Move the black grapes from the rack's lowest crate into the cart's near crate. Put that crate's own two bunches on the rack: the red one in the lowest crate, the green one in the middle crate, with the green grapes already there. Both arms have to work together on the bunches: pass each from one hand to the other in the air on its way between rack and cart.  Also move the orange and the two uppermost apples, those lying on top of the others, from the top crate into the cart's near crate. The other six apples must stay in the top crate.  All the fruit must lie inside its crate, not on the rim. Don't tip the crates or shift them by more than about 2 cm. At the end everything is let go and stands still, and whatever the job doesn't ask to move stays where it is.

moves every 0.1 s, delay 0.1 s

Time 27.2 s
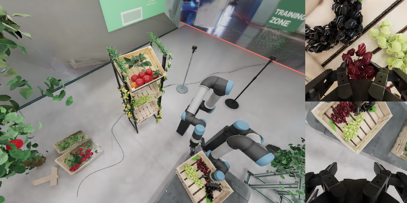C553 R594778317493594466474466410085 L656870269499600499401499516046

L500422500
L500421500
L495422505500494500490
L490423511500489500490
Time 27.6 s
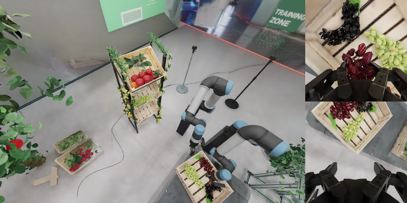C553 R594778317493594466474466410085 L656843269499600499401499515046

L479439523500477500490
L471454530500470500490
L465470535501464500490
L465474535501464500490
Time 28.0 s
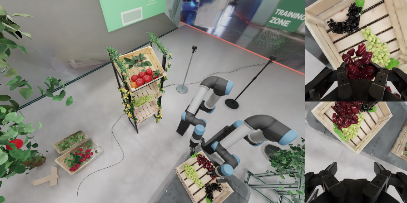C553 R594778317493594466474466410085 L650823276499600499400499492046

L467478533500467500490
L469479530500470500490
L475483524500476500490
L478485520500479500490
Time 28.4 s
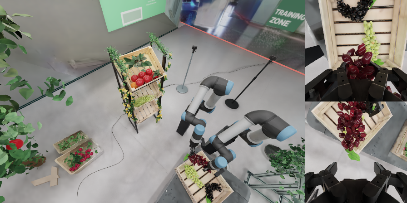C553 R594778317493594466474466410085 L637814289500600500414500449046

L485490514500486500490
L488492510500490500490
L494497504500496500490
L496498502
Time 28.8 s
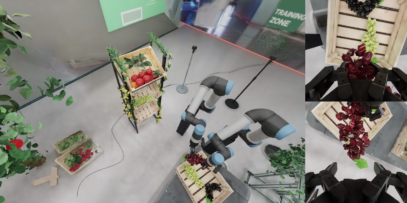C553 R594778317493594466474466410085 L632811294500600500424500435046

hold
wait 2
R500508497500499501500
R500516493
R499531486500498502500
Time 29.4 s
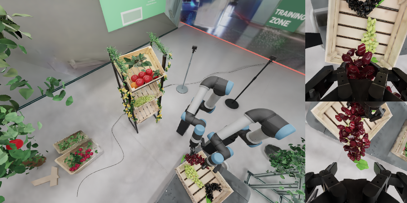C553 R594779316493594466475465410085 L632810294500600500425500434046

R498540483500498502500
R497545483
R497542486
R498538488
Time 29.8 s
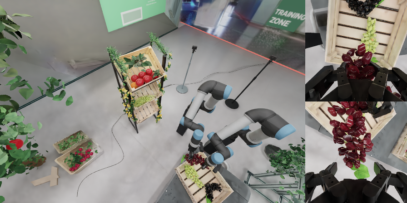C553 R593792310492593465477464409085 L632810294500600500425500434046

R498536488
R499526491
R499517494
R500507497
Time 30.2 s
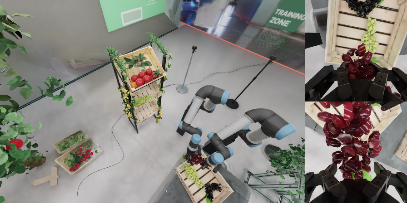C553 R592803307492594466477465409085 L632810294500600500425500434046

R500505497
R501503498500500500460
R501503498500500500460
R501501499500500500460
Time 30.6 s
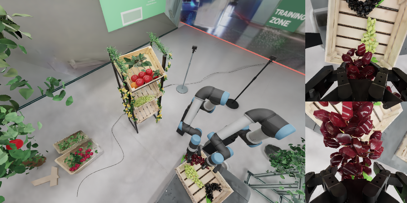C553 R592805306492594466477465409083 L632810294500600500425500434046

R501501499500500500460
R501500500500500500460
R501500500500500500460
R501500500500500500460
